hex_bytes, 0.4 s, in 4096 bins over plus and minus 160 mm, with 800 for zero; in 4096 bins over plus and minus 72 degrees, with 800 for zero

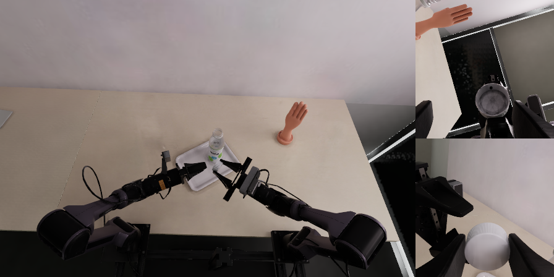R 61 690 311, -85 -6 53, 53 -16 83, 39. L -5 710 321, 93 -1 37, 11 -95 -30, 75. Camera 951, 2 85 53, 100 -3 0

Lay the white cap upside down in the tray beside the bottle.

800800800800800800B7F7B78AB7C77D27ED78650D
